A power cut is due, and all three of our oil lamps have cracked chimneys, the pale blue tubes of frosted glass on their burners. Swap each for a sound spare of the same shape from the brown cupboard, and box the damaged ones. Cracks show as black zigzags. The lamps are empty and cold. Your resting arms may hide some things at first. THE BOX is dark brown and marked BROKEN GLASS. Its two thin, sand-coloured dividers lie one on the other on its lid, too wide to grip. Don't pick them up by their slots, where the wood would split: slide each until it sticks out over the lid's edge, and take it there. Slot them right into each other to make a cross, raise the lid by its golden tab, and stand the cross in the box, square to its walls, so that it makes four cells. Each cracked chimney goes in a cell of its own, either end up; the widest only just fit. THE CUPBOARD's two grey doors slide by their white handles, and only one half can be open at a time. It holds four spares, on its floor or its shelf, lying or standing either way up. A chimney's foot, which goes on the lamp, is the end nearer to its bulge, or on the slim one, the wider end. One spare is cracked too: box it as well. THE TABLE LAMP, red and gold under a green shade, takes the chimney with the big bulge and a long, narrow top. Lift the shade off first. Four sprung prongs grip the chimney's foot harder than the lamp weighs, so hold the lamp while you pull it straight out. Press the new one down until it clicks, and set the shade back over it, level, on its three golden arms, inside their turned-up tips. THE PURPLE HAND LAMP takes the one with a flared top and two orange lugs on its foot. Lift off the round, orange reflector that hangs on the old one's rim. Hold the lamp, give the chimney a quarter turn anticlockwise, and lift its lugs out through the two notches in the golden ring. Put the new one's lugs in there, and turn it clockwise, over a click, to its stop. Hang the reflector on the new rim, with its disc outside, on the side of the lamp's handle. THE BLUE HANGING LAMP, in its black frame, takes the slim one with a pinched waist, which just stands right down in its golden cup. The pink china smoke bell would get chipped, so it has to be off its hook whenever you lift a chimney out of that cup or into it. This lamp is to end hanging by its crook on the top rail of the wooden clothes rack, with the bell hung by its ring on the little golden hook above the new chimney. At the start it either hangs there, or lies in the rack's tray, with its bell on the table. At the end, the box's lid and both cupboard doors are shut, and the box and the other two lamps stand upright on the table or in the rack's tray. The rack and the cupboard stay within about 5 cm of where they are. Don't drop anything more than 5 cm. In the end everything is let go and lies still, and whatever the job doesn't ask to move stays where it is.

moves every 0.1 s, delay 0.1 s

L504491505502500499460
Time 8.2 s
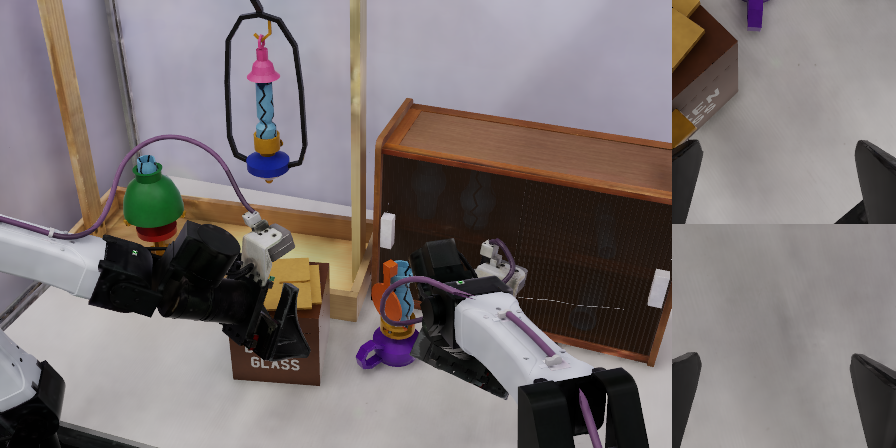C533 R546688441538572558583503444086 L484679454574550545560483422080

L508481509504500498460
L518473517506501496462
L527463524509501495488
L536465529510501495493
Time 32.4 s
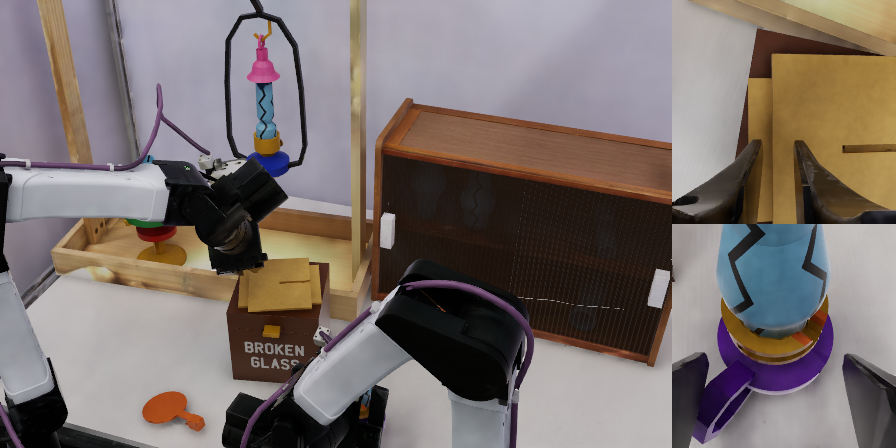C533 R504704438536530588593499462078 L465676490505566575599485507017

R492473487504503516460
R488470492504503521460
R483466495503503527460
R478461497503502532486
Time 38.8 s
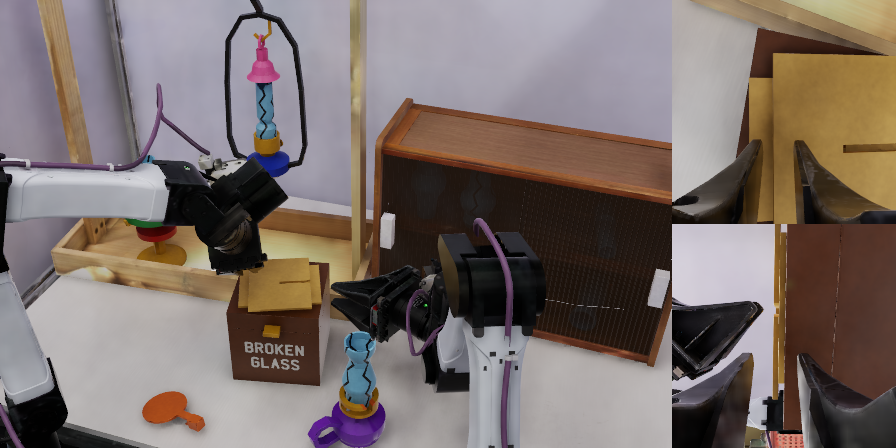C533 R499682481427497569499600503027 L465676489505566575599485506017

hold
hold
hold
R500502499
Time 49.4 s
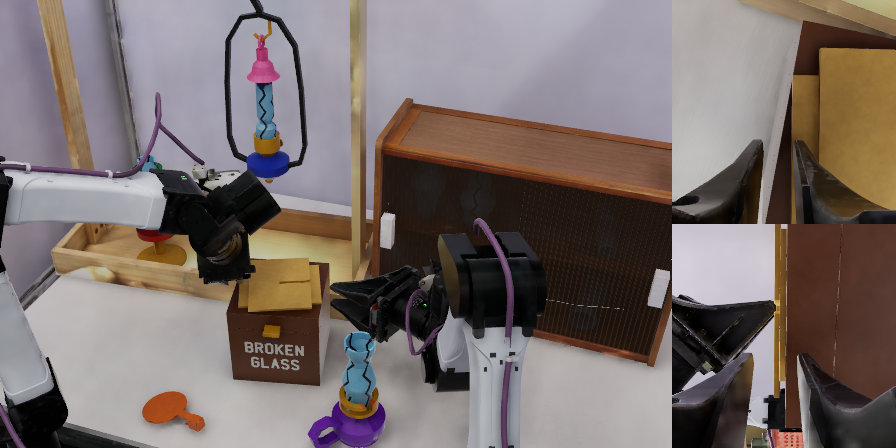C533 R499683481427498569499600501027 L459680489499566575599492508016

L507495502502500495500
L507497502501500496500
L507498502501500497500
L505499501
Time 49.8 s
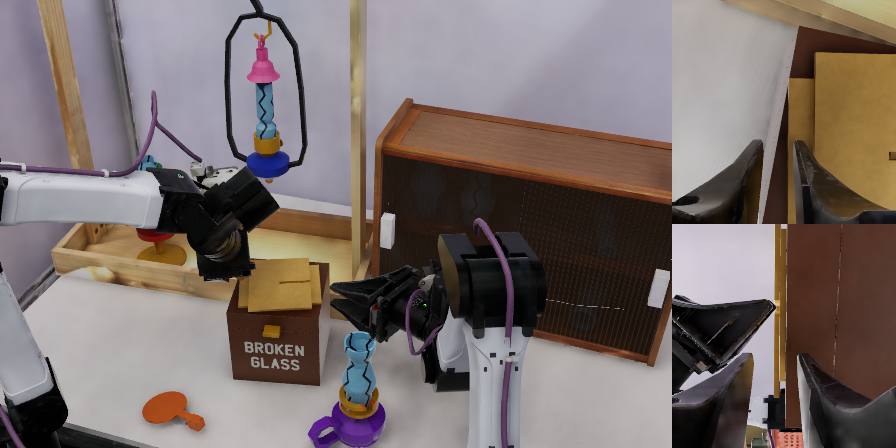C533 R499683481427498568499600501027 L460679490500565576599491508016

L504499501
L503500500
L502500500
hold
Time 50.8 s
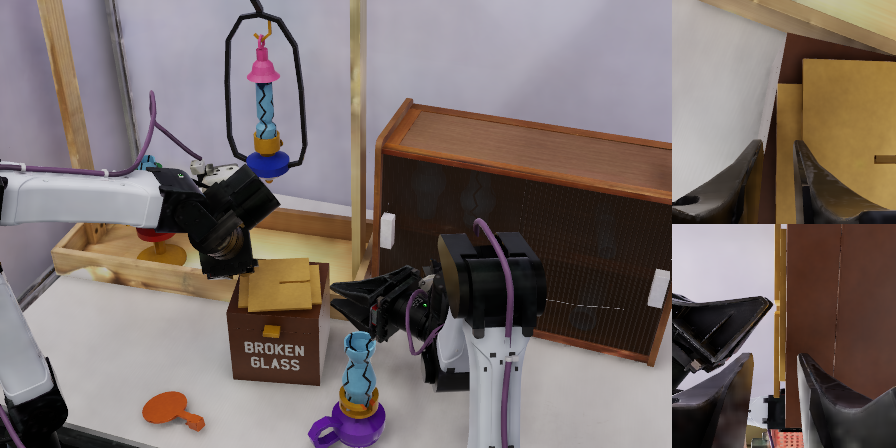C533 R499683481427498568499600501027 L461678490502564577599487508016

L509510495497501497500
L510512494497502497500
L508513494497502498500
L509514494497502498500
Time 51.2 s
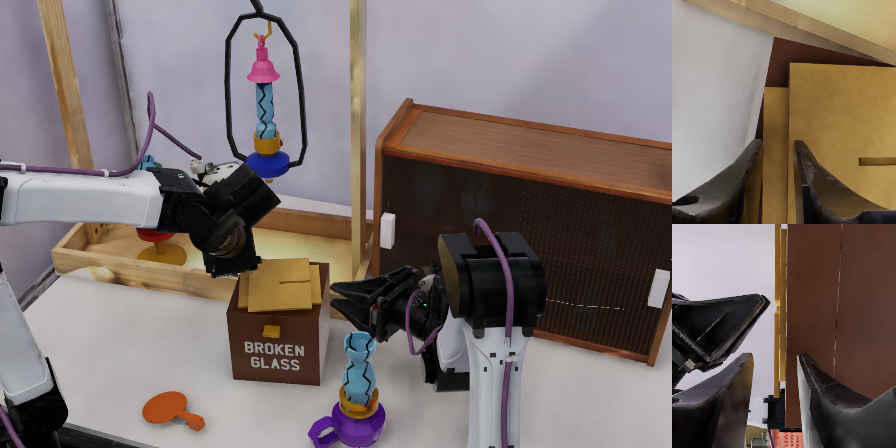C533 R499683481427498568499600501027 L463677491505563577598483508016

L508517493496502499500
L506518492496502500500
L504518492495502501500
L502517492496502501500
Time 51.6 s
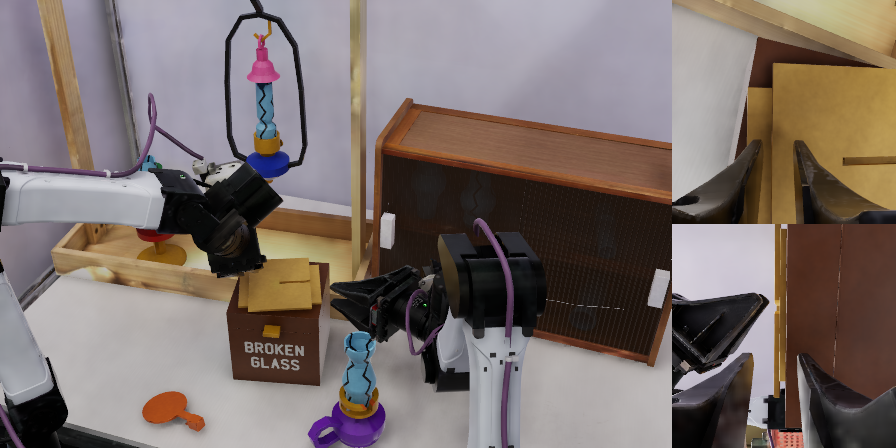C533 R499683481427498568499600501027 L465677491507563578598480508016

L500517493496502502500
L500517493496502502500
L499517492496502502500
L499515493496502502500
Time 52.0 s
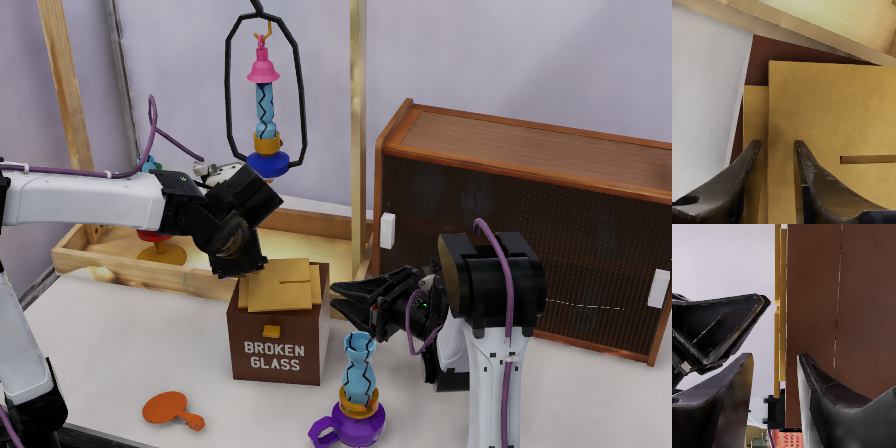C533 R499683481427498568499600501027 L465680490507564576598481507016

L500510495497501501500
L501504498
L501503499
L500502499
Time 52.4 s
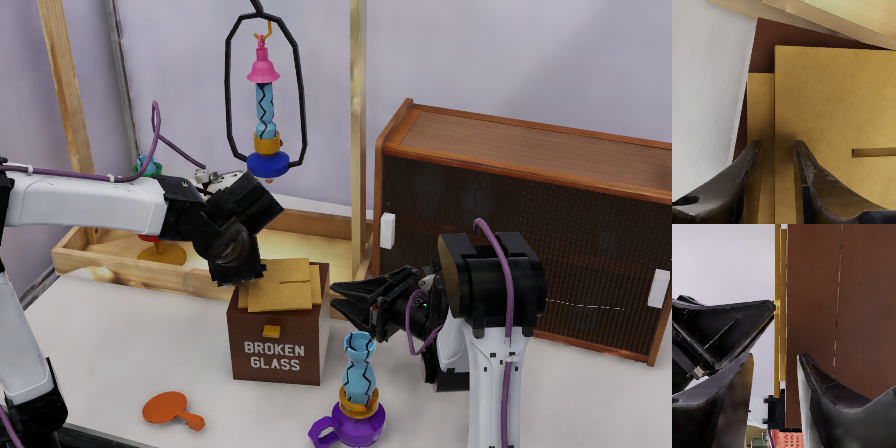C533 R499683481427498568499600501027 L465681489507565576598481507016

L500502499
L500502499
L500502499
L500502499
L500502499
L500502499
L500502499
L502502499
L505502499
L508501500
L511501499
L512501499
L512501498
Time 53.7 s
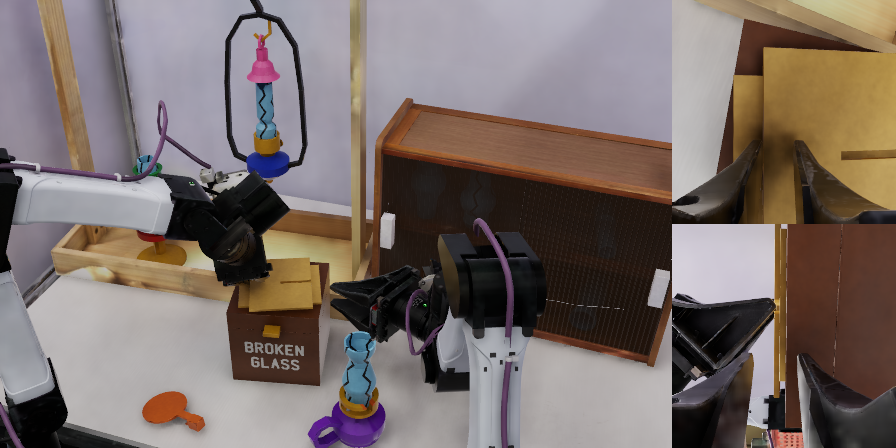C533 R499683481427498568499600501027 L468681490507565576598480507016

L513501498
L513501498
L513501498
L513501498
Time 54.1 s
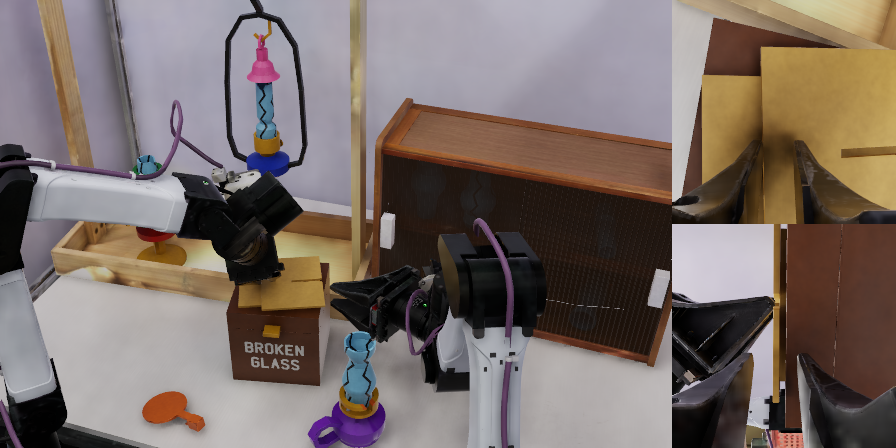C533 R499683481427498568499600501027 L472681490507565576598480507017

L509501498
L508500498
L507501498
L508500498
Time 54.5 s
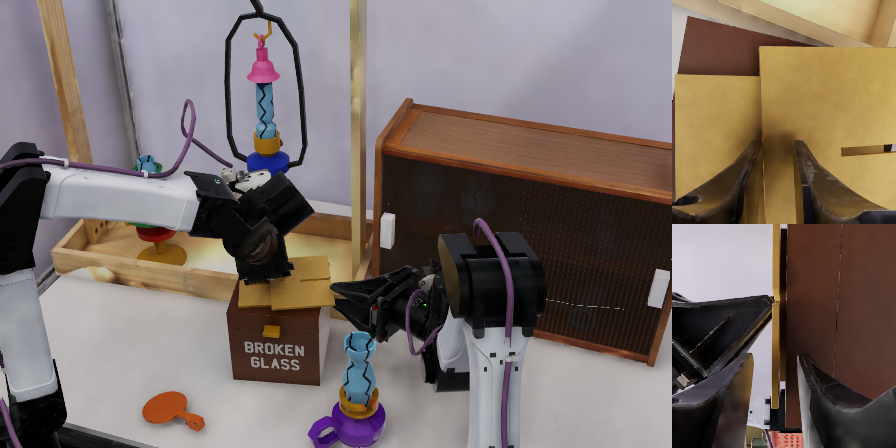C533 R499683481427498568499600501027 L476681490507565576598480507017

L509500498
L509500498
L507500498
L504500498
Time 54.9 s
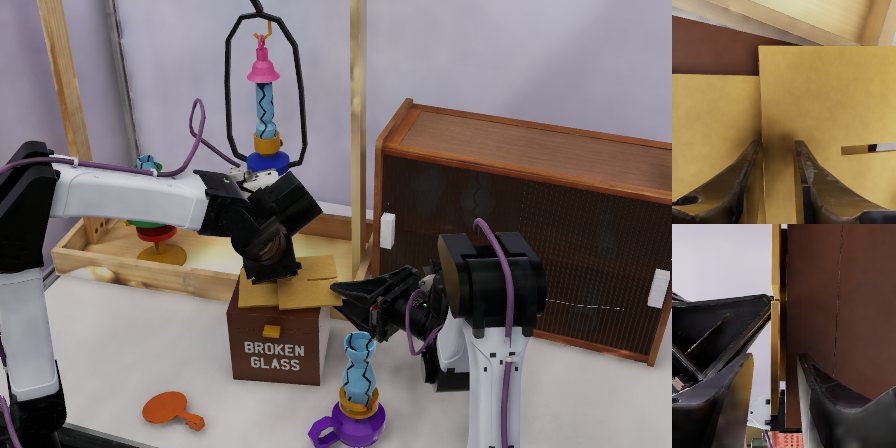C533 R499683481427498568499600501027 L478681491507565576598481507017

L501500498
L501500498
L501500498
L500500498
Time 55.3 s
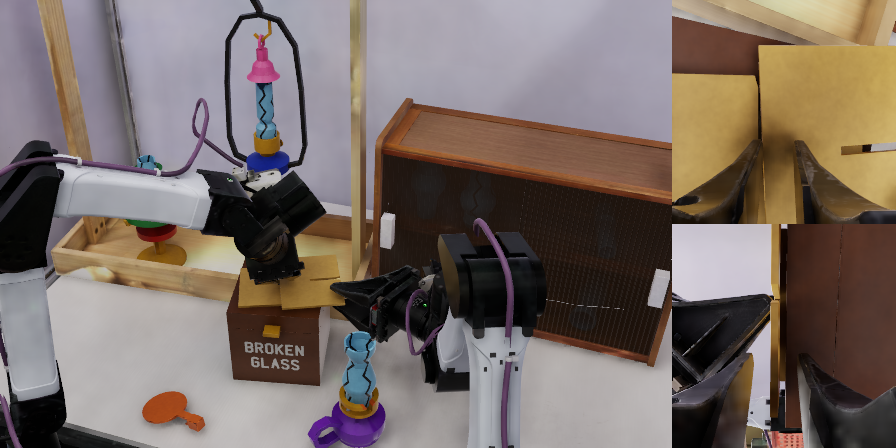C533 R499683481427498568499600501027 L479681491507565576598481508017

L500500498
L500500498
L500500498
hold
hold
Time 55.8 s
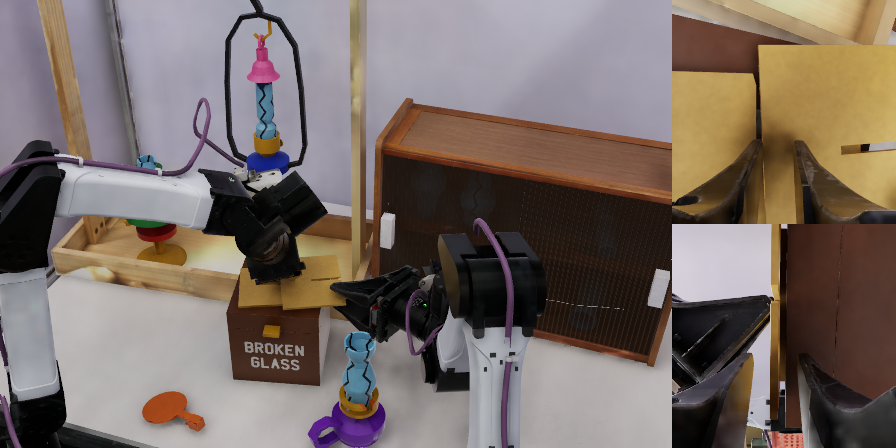C533 R499683481427498568499600501027 L479681490507565575598481508017

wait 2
R502500501500499500500
R503500503500497500500
R503500504500496500500
R502499505500495500500
R503497506500497500500
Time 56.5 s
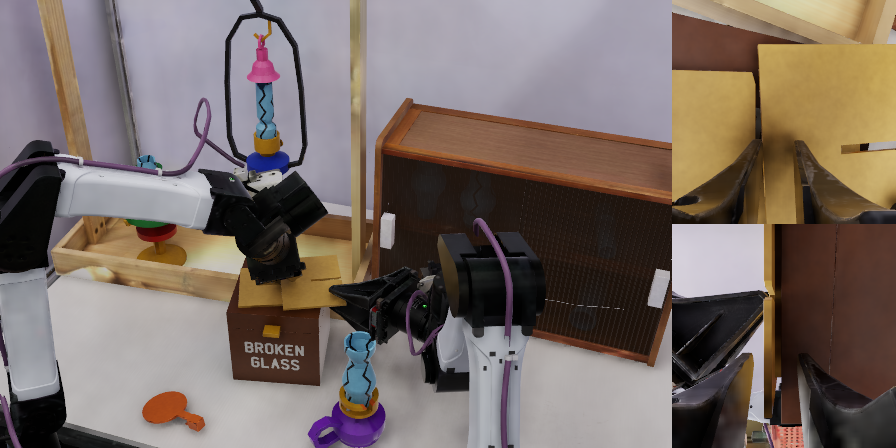C533 R499684480425499566499600501027 L479681490507565575598481508017

R503497505
R502499504
R502500504
R502499505
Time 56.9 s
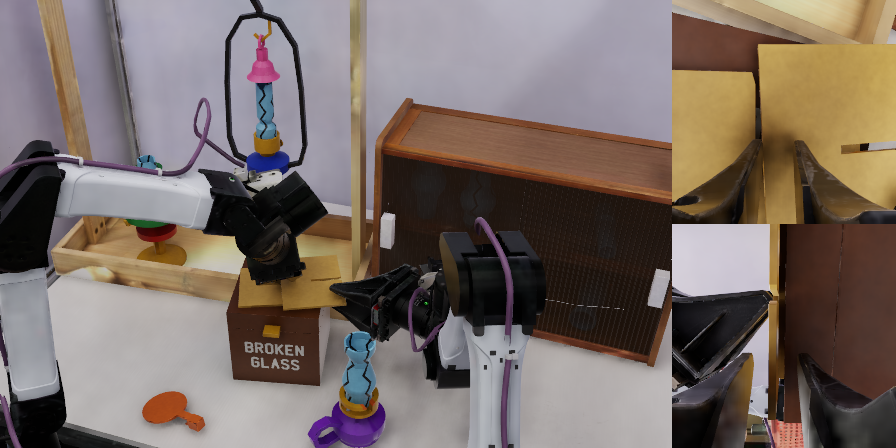C533 R499683480423498564499600501027 L479681490507565575598481508017

R502499504
R502500503499500500474
R501501501500500500474
R500500500500500500484
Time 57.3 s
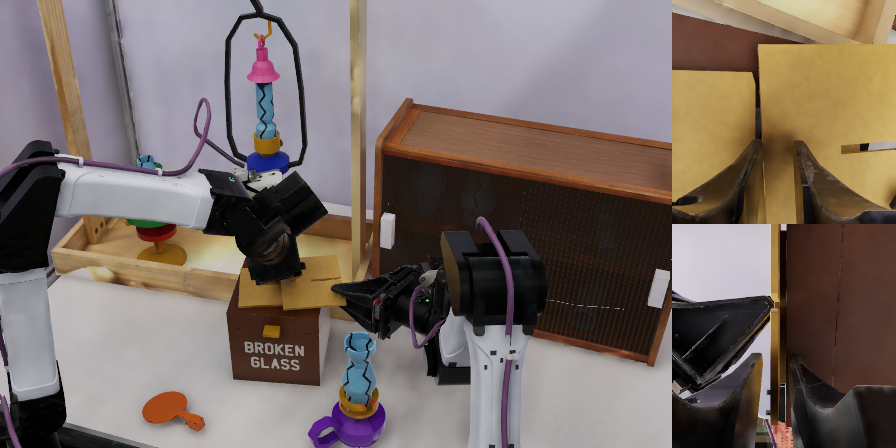C533 R499683481423499564499600501004 L479681490507566575598481507017

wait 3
L499495500
L499490500
L499485500
L499481502
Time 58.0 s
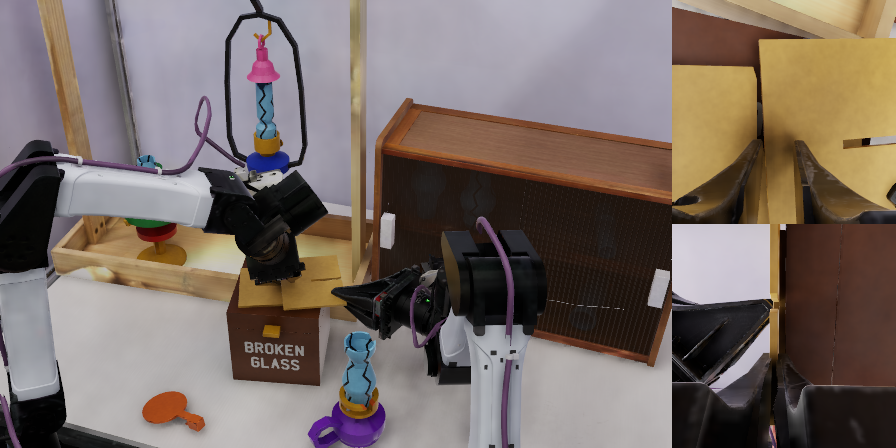C533 R499683481423499564499600501004 L478681488507568573598483506017

R513497501 L500481506503499499500
R527494503 L502482508504498498500
R540490505 L502486508505498497500
R545487505501500499497 L502487509505498497500
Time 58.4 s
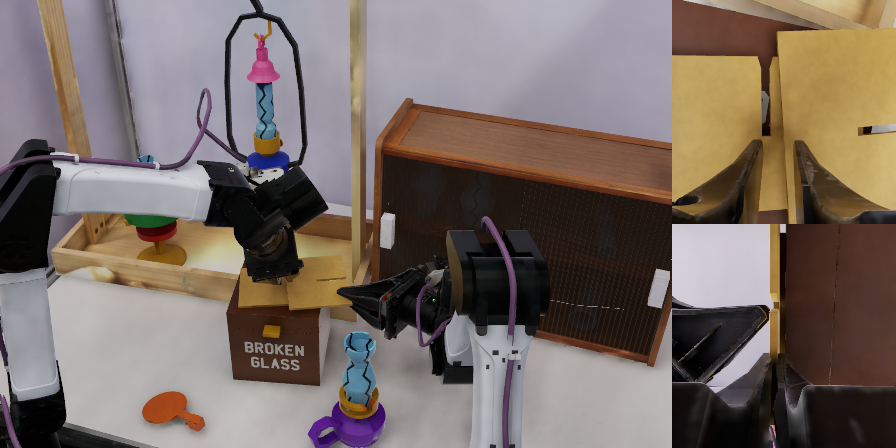C533 R508683483425499566499600500004 L478679488506569572599485506017

R531483501502499495497 L502488509505498497500
R516479497504498492497 L503487509505498497500
R503473494508499486497 L503488509505498497500
R497469493510500481497 L502488509505498497500
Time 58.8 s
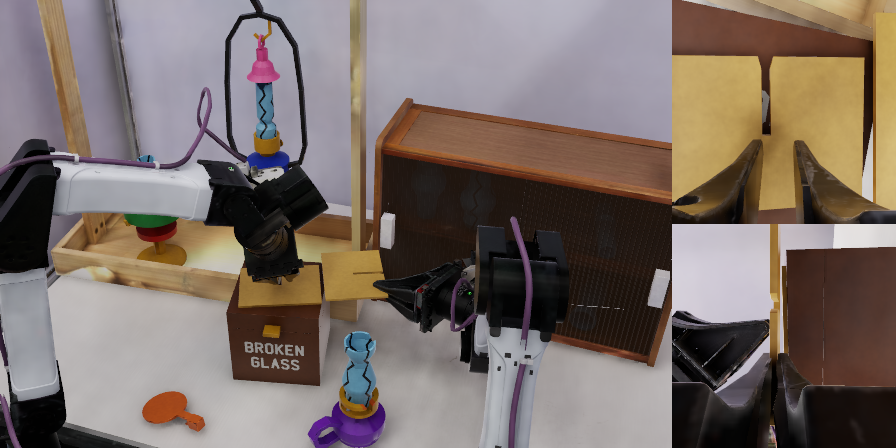C533 R515679484426503567505600501004 L479678488507569572598484506017

R497471494511501477497 L501491507505498498500
R498476494510502474497 L500493506504499498500
R500482495509503472497 L500495504503499498500
R501487493507503471497 L500496503
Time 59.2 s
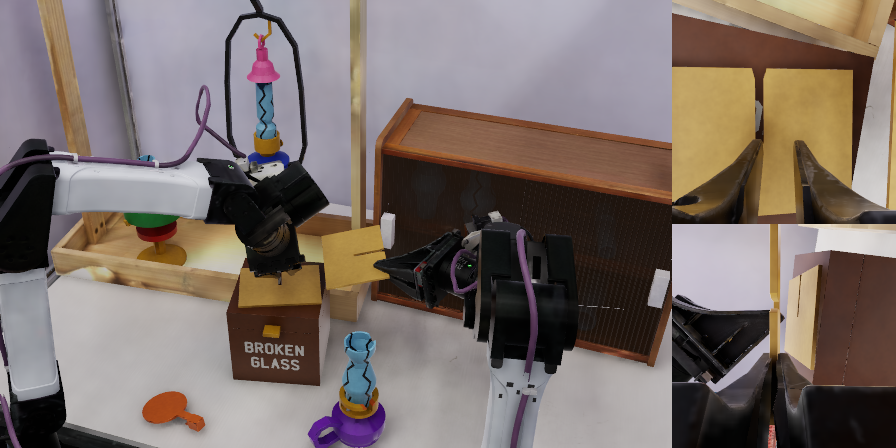C533 R515670483428510569523597511004 L479677489507566575598482507017

R502489491507501470497 L499498501
R504489490508500469497 L498499499
R505488488508498469497 L498499498
R505488486509497469497 L498500498
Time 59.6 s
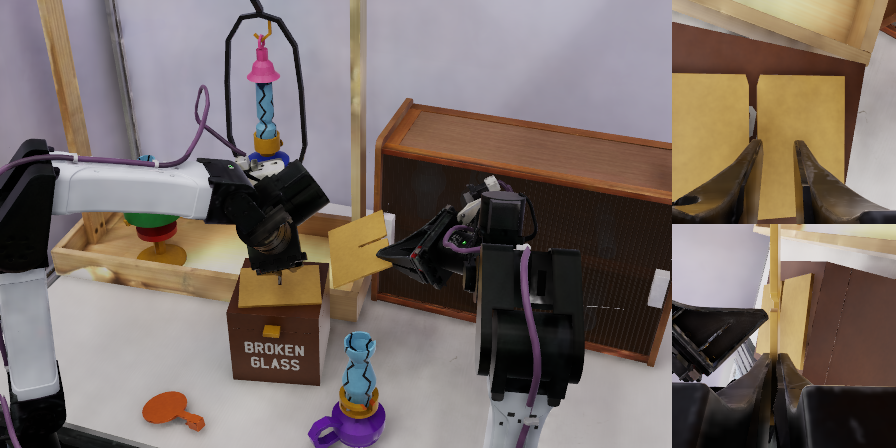C533 R517664482435524572551584518004 L480676490508565576598481507017

R506487485509495470497 L497501499
R507485484510494470497 L497502499
R508484484510492470497 L498504499
R508483483510491470497 L498504498
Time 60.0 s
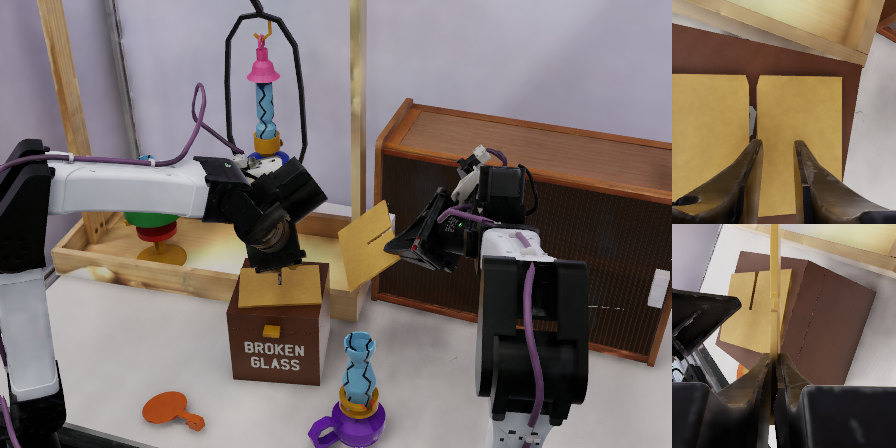C533 R520660480440535572570567526004 L479675490508565576598480507017

R508482482510490470497 L499504499
R508483481510490470497 L500502499
R509483480509489470497
R510483480509488470497
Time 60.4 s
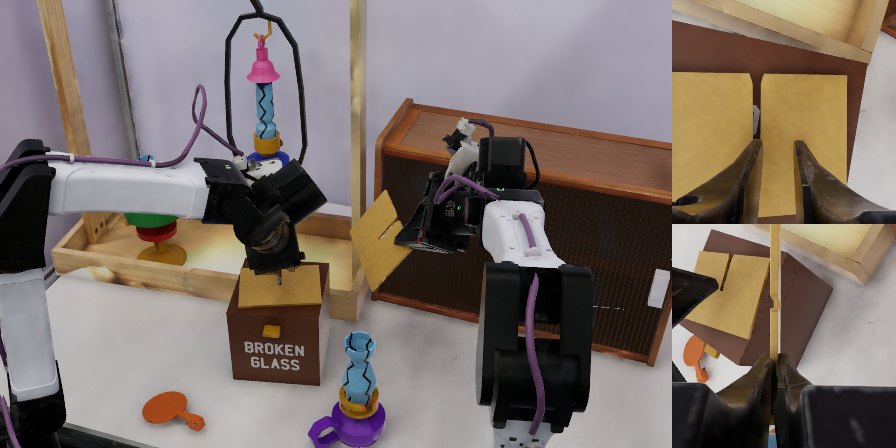C533 R523655477444545570582544537004 L479676490508565576598481507017

R511483480507487470497
R512485480506487470497
R512489480503486471497
R513494481500486471497
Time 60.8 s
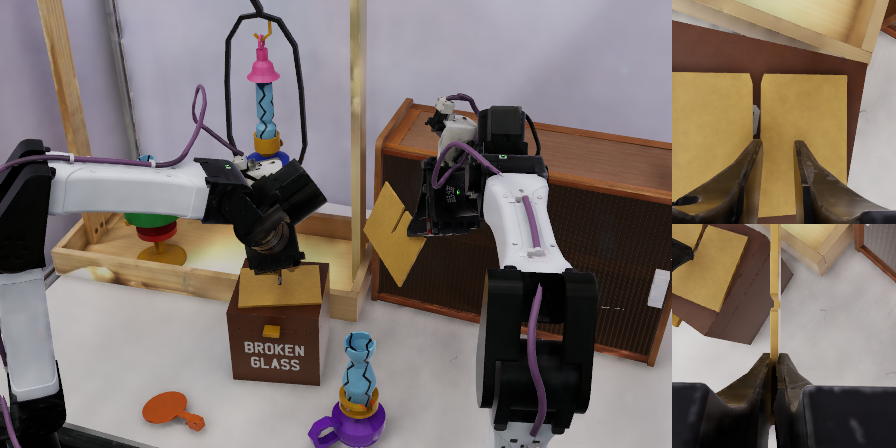C533 R527648474450554568586519548004 L479676490508565576598481507017

R513501483496487472497
R513506484493489474497
R509510485492492481497
R506509487494494487497
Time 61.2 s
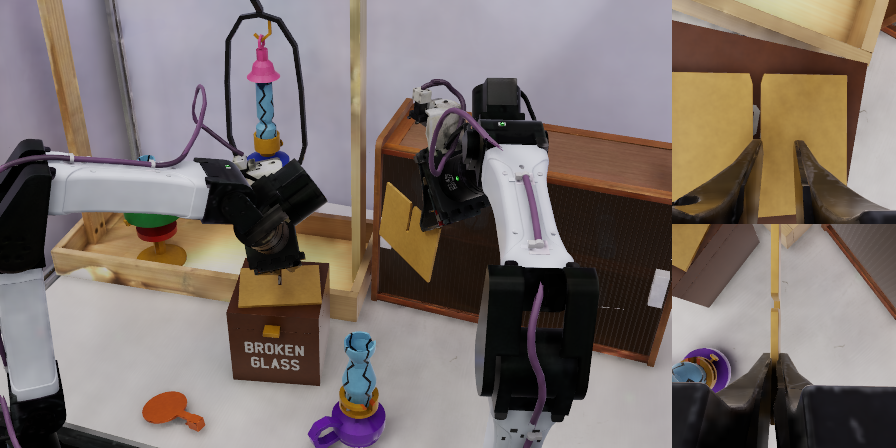C533 R531647471457566562584503554004 L479676490508565576598481507017

R502507490496496493497 L506501500499500505514
R499503493498497496497 L512502501499500509514
R498501496500497497497 L520502502498500513510
R497500497500497498497 L522506501499500516500
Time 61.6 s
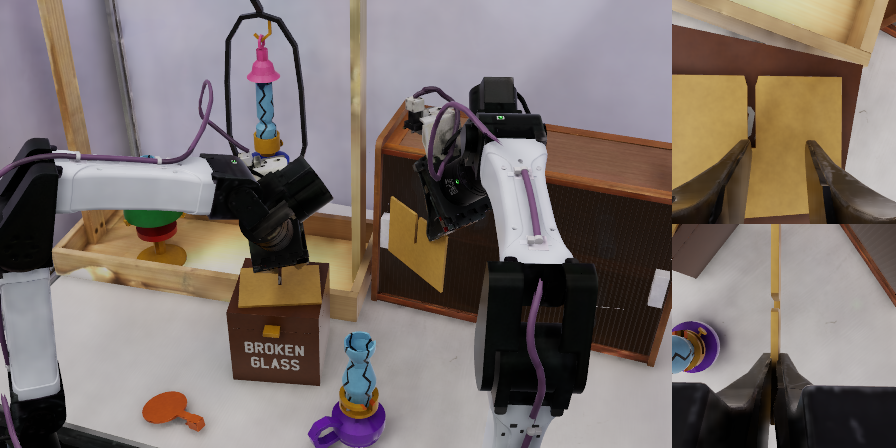C533 R532649470459569559583501556004 L484675491504567574599487506030

R497499498 L518508498499500518500
R498498499 L513508497500499518500
R499498500 L508506498500499517500
L506505499501498516500
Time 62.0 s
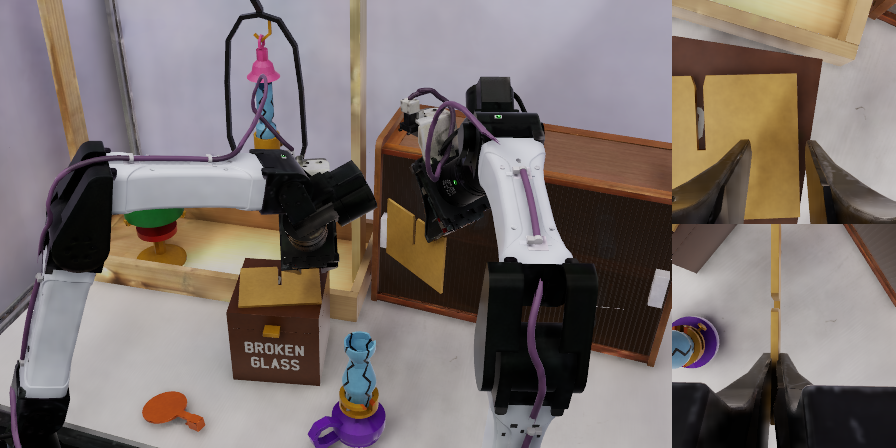C533 R531649469459570559582500557004 L491677491496568573600502504030

L500504499501498512500
L496503498501498508500
L493503498501498505500
L495500499502498503500
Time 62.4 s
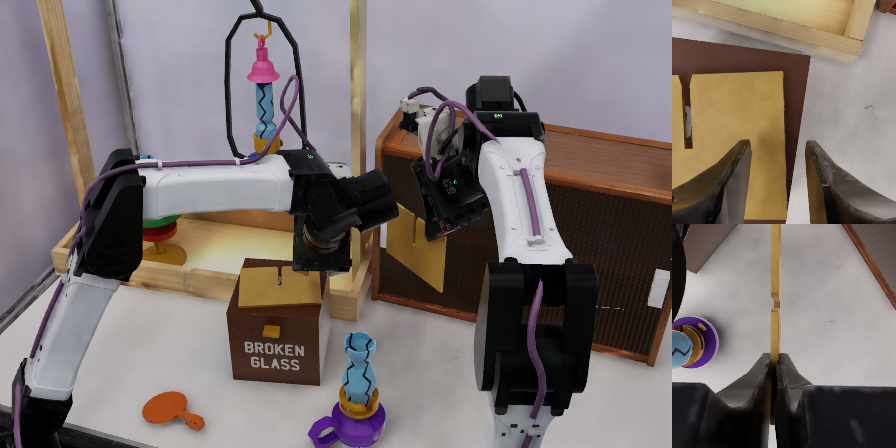C533 R531649469459570559582500557004 L491678490491568573600509504030

L498500500503498502500
L499502500503498501500
L500505500
L501509500
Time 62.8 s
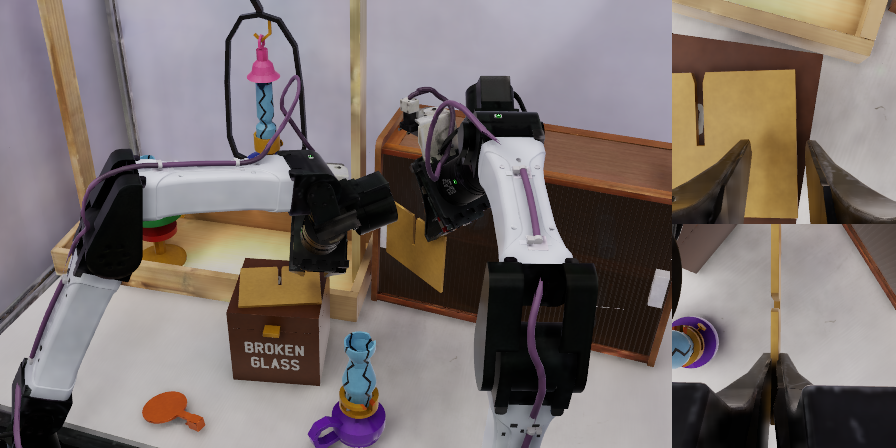C533 R531649469459570559582500557004 L491678490490567574599510505030

L501512501
L500514501
L501514501
L502514501
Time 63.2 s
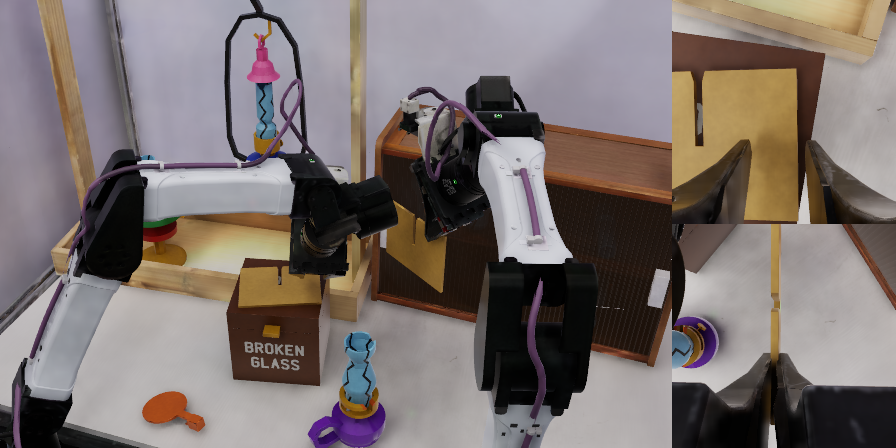C533 R531649469459570559582500557004 L490679490489567574599511506030

L502511501
L502509501
L502508501
L502507501
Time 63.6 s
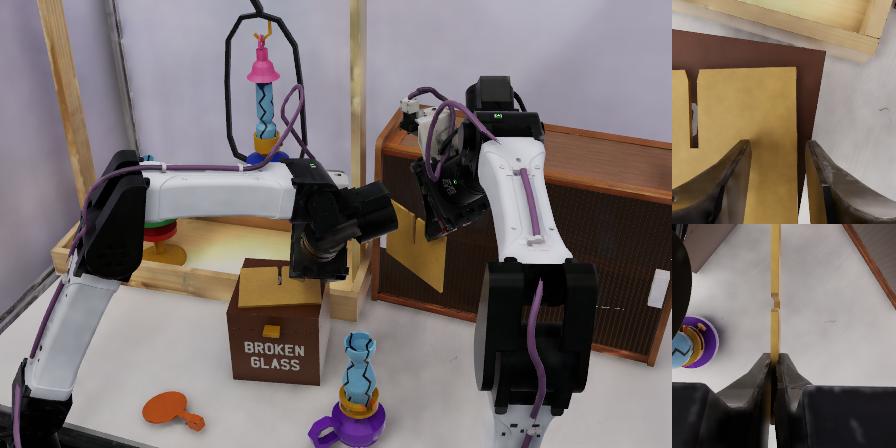C533 R531649469459570559582500557004 L490681490489566574599510506030

L501507501
L501506500
L501504500
L501502500
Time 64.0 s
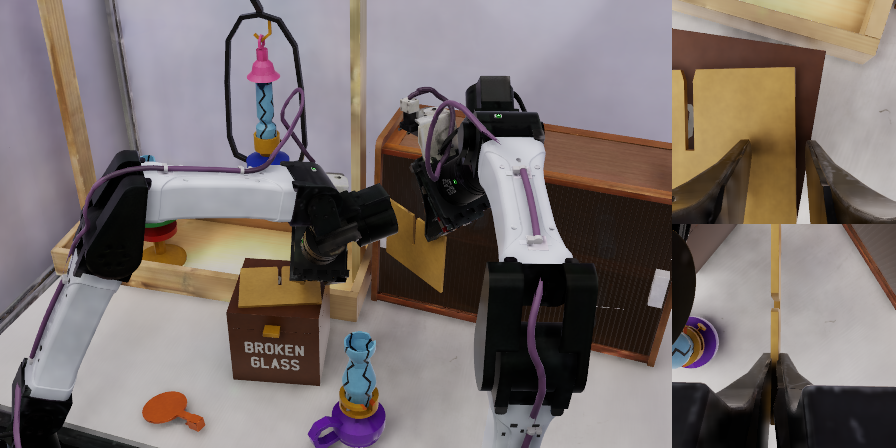C533 R531649469459570559582500557004 L490682490489566574599510506030

L501502500
L500502500
hold
hold
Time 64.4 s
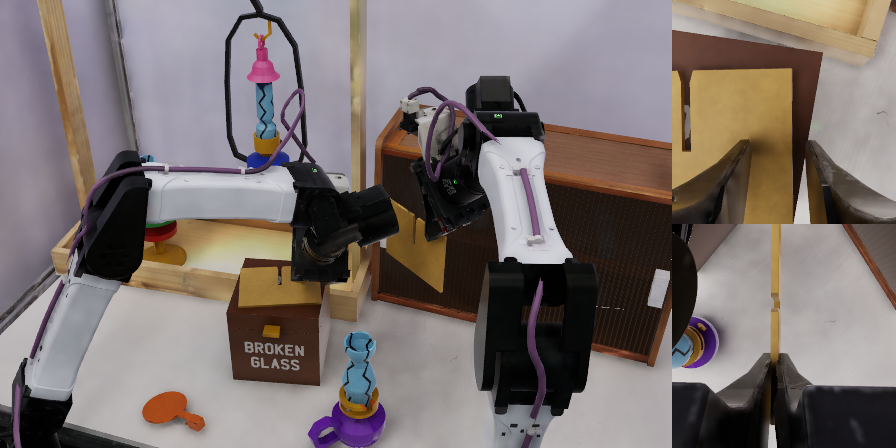C533 R531649469459570559582500557004 L491682490489566575599510506030

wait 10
L496502500
L493502501
L489502501
L486502500
L482502498496501500500
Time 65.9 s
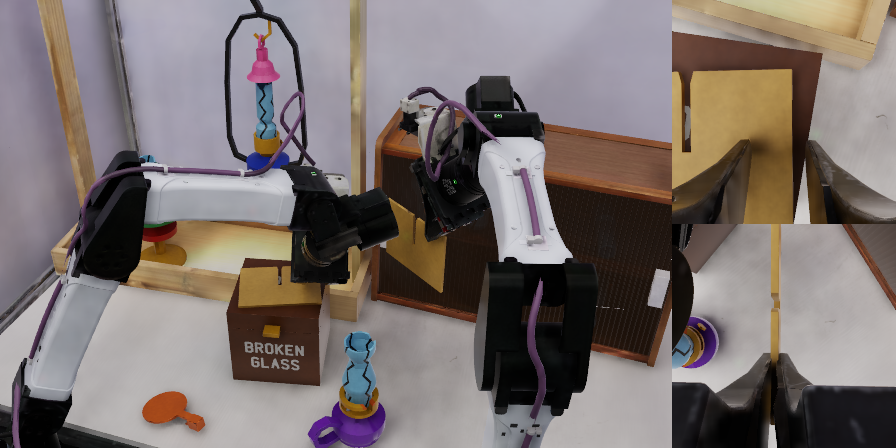C533 R531649469459570559582500557004 L491682490491563577600507506030

L479502498496501501500
L475502498495501503500
L473502498495501504500
L473502498494501504500
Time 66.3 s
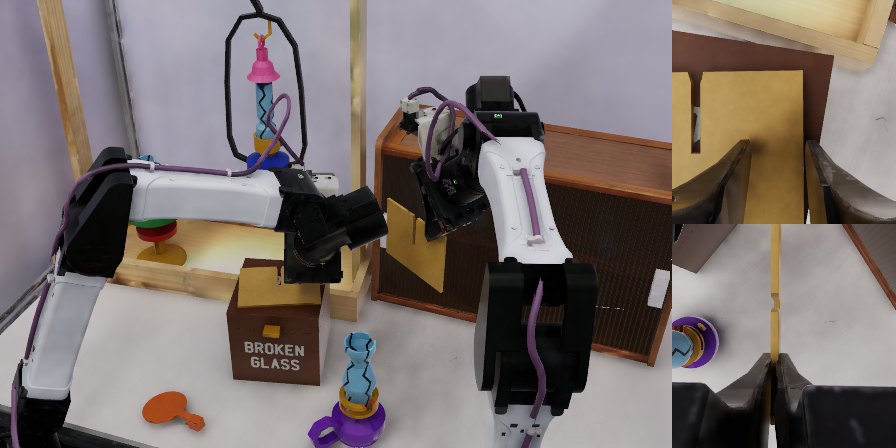C533 R531649469459570559582500557004 L487681490492563577600505506030

L472502497494501504500
L472502497494501505500
L473501496495501505500
L478501496495501504500
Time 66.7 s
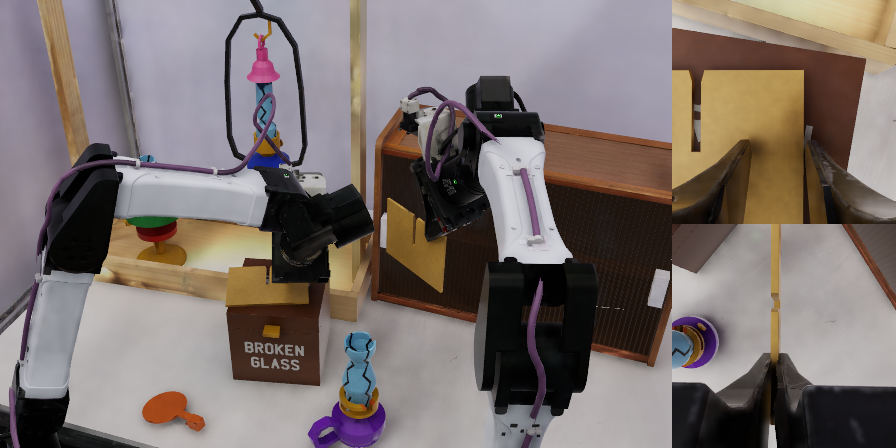C533 R531649469459570559582500557004 L483681491491563577600505507030

L482501496495501504500
L485501497495501504500
L487501497495502504500
L487501497495502504500
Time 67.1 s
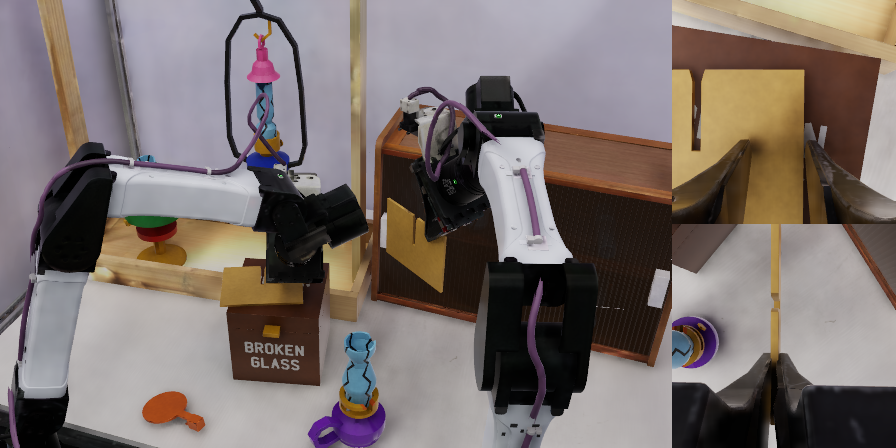C533 R531649469459570559582500557004 L482681490491563577600506507030

L487501497495501504500
L490493496495501504500
L495486496496501503500
L500476495497501502500
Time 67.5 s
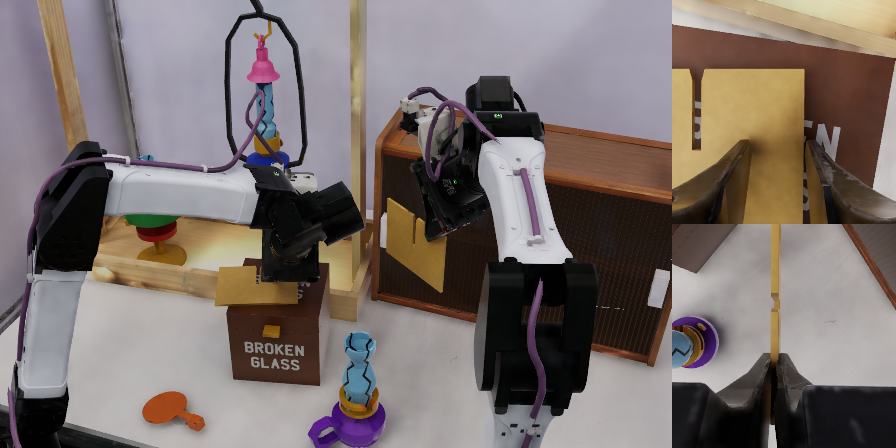C533 R531649469459570559582500557004 L479682490489566574599510506030

L507466498
L509459502502502497500
L506459504502503497500
L494461504499508497500
